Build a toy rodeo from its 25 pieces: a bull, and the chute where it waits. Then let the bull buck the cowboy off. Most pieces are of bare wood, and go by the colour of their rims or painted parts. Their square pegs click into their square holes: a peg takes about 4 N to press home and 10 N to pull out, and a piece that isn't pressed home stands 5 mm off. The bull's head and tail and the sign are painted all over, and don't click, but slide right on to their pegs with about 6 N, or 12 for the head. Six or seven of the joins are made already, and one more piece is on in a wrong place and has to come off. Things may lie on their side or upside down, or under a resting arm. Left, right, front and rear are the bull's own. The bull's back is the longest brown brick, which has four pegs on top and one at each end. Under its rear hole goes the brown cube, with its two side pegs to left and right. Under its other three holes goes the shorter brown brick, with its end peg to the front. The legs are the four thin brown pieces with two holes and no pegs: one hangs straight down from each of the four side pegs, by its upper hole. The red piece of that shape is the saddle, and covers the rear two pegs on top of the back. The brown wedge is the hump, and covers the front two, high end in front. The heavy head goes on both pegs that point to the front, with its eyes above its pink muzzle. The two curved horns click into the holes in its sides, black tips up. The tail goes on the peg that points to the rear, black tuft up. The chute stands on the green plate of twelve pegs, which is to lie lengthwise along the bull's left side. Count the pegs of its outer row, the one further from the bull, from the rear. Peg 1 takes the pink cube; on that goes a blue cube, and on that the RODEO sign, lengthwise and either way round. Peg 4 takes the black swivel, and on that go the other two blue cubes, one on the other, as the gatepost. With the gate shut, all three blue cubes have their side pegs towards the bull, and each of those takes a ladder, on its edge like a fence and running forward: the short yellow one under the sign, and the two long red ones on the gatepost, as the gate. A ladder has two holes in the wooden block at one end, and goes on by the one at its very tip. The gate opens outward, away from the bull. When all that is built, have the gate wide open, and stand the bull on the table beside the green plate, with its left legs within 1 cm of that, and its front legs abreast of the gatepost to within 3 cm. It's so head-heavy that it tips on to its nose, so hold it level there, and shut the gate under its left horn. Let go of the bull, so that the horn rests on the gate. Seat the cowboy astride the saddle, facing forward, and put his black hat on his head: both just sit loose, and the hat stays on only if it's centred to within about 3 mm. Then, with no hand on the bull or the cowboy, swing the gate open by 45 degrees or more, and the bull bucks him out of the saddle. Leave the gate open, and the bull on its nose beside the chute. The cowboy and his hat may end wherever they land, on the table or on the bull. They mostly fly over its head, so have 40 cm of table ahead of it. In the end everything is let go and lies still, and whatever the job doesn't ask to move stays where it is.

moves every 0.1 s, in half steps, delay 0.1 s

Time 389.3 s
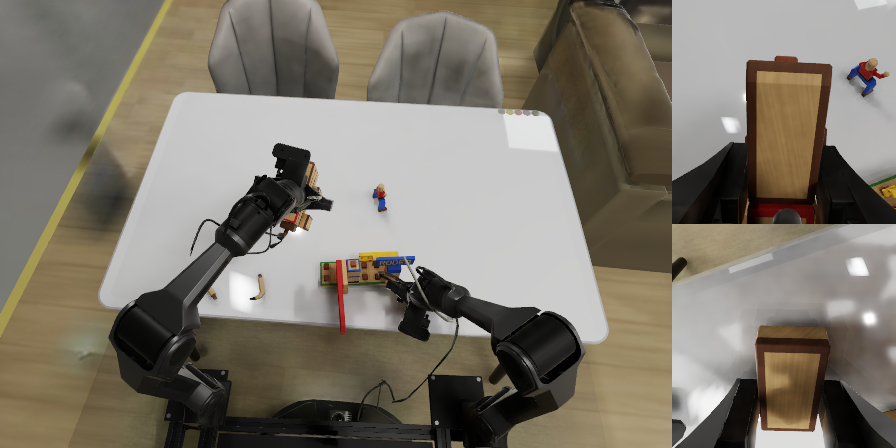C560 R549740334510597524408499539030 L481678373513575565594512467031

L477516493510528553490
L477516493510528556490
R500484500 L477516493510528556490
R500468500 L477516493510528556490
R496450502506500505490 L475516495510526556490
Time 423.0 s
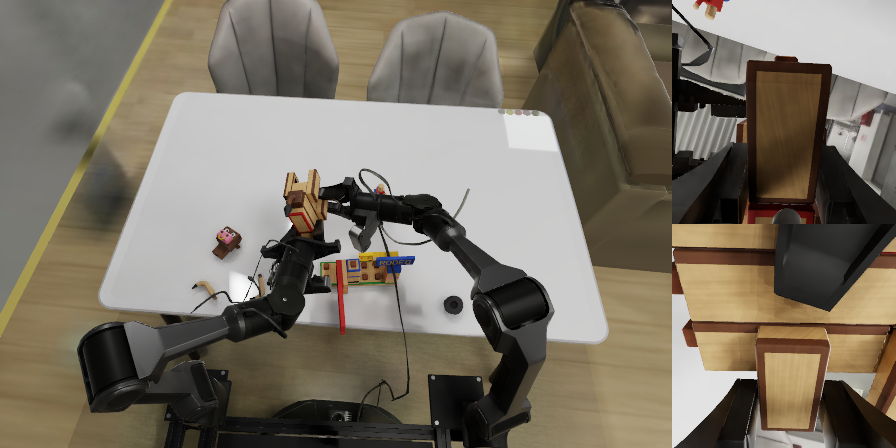C560 R491685371408524531477403506031 L485685356514535593404526505031

R518492513503502497490 L474504506498486499490
R516494512501500498490 L476504506500488497490
R516494512 L475504508498488499490
R516494512 L474506506498488499490
R516494512 L474506506500488500490
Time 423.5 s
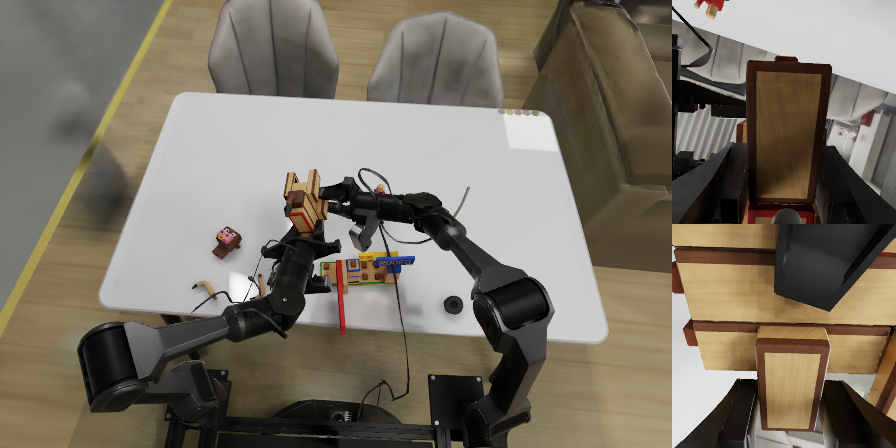C560 R491685371408525530475403506031 L486685356514535593404527505031

R516494512 L475506508500488500490
R516494512 L474506506498488499490
R515494510 L474506506498488499490
R515496510 L476504506500488500490
R512496510 L476504506500488500490
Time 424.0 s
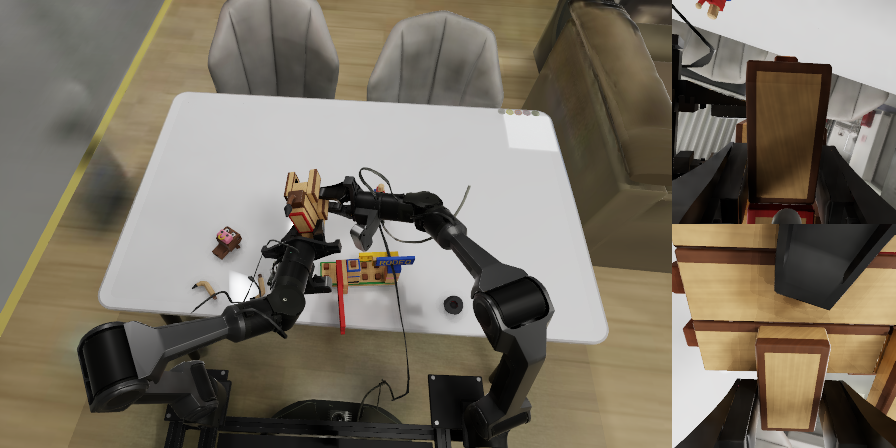C560 R491685371408525529475403506031 L486685356515535593404527505031

R512496510 L478504505500490500490
R512496510 L479504506500490500490
R511496509 L480504504500490500490
R511496509 L480504504500490500490
R511498509 L480504504500492500490
R509498511 L482504506500492500490
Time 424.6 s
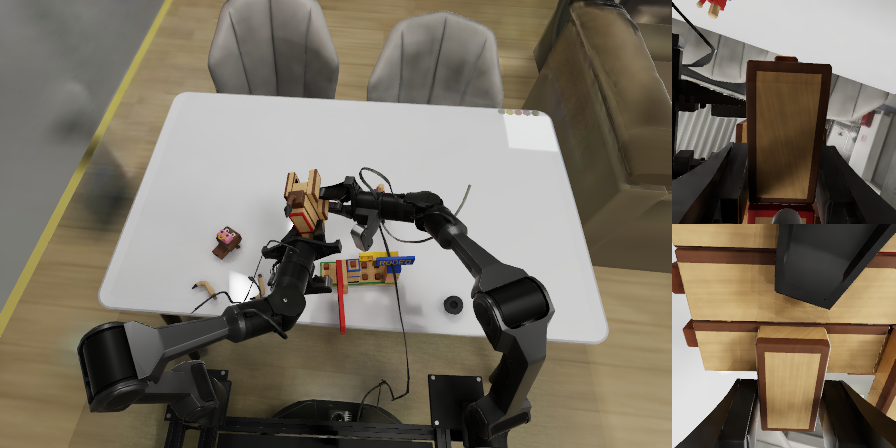C560 R492685371408525529476403506031 L486685356515534593404528505031

R509498511 L482504506500492500490
R511498509 L482504506500492500490
R509498511 L482504506500492500490
R509498511 L482504506500492500490
R509498511 L482504506499492502490
R511498509 L482506506499492502490
R509498511501504498514 L482506506499492502490
R509498511501504498509 L480504504500492500490
R509498511501504498507 L482504506499492502490
R491502492 L501504498
R476502479 L520502496499510504490
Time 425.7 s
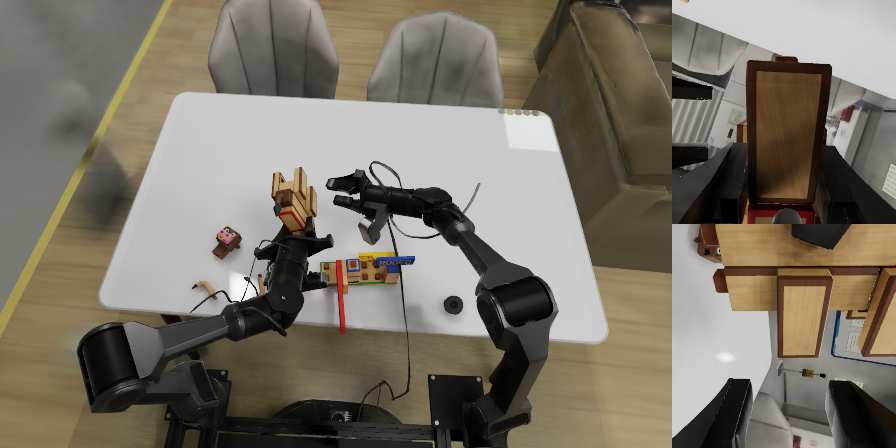C560 R497684376409525534475403506039 L480685357506535594404529495031

R476502479499494502500 L522500495502512504490
R503494481502496504500 L511504499498500490490
R530488486503498508500 L499508504493490478490
R544484485502498507500 L488512508489478467490
R547482485499498507500 L481516510486472461490
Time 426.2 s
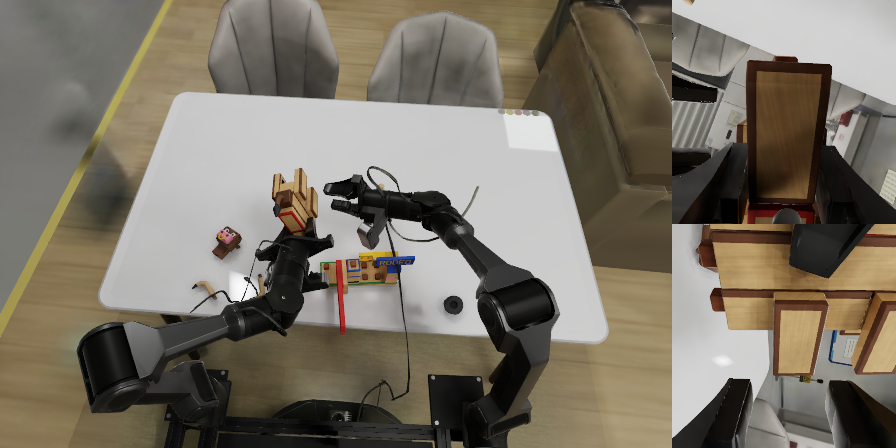C560 R497684373408524532475403503039 L481686357507536593406534494031

R544484482498498506500 L480520511484470460490
R541488480 L478520513486468461490
R527496484 L478522513486468461490
R515500489 L477522512487466460490
R505504491 L478522510487466460490
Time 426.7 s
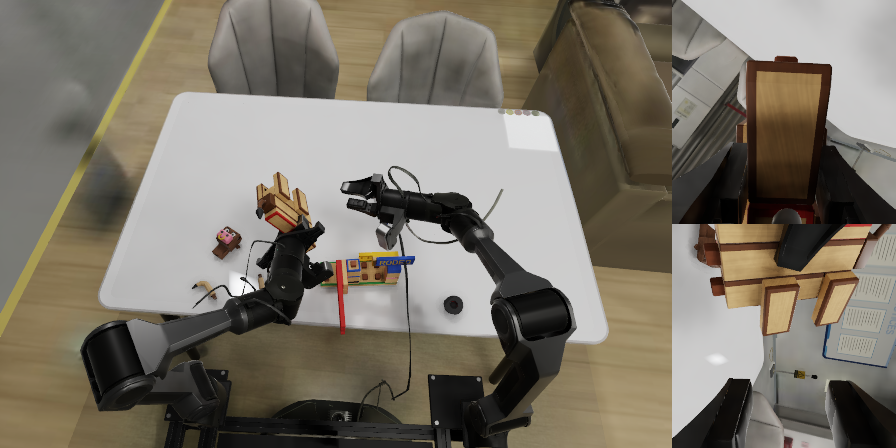C560 R505680371408522533478403503039 L476690359497545589423556470031

R502506494 L479522509489466461490
R502506494 L482522508489466461490
R502506494 L484522507489466461490
R503506497 L485522505490466460490
R501504498 L486522504490466460490
